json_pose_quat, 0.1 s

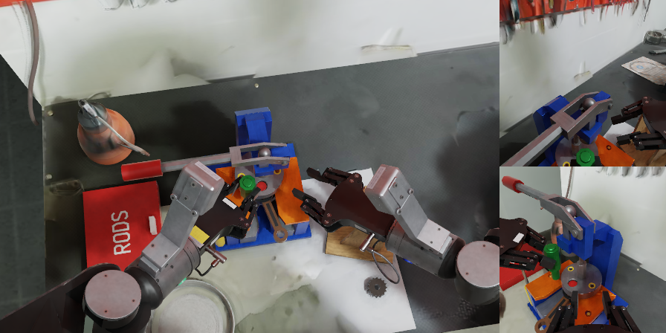R 424 -105 149, 66 68 -31, 72 -69 0, 30. L 426 -10 165, 61 -64 -47, -72 -69 0, 22. Camera 170 21 918, 36 -6 -93, -15 -99 0
{"right": {"position": [0.424, -0.105, 0.149], "rotation": [0.230, -0.745, -0.316, -0.540], "gripper": 0.030}, "left": {"position": [0.426, -0.010, 0.165], "rotation": [0.205, 0.788, -0.336, 0.473], "gripper": 0.022}}

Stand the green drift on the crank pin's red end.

{"right": {"position": [0.424, -0.104, 0.149], "rotation": [0.230, -0.746, -0.315, -0.540]}, "left": {"position": [0.431, -0.017, 0.160], "rotation": [0.208, 0.789, -0.335, 0.471], "gripper": 0.010}}
